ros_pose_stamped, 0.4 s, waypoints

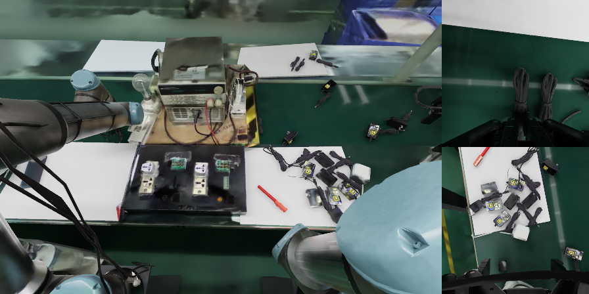R 391 -558 309, 0 0 -100, 98 -17 0, 88. L 666 483 24, 26 12 -96, -9 99 10, 9. Camera 73 -3 755, 53 1 -85, 2 -100 0
right_pose: {position: {x: 0.3909, y: -0.5579, z: 0.3088}, orientation: {x: 0.766, y: 0.643, z: 0.000, w: 0.000}}
right_gripper: {position: 0.0876}
left_pose: {position: {x: 0.6657, y: 0.4826, z: 0.0241}, orientation: {x: -0.038, y: 0.989, z: 0.055, w: 0.134}}
left_gripper: {position: 0.0087}

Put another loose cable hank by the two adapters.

right_pose: {position: {x: 0.3902, y: -0.5574, z: 0.3090}, orientation: {x: 0.765, y: 0.644, z: 0.000, w: 0.001}}
left_pose: {position: {x: 0.6641, y: 0.4825, z: 0.0198}, orientation: {x: -0.038, y: 0.989, z: 0.055, w: 0.131}}
left_gripper: {position: 0.0000}
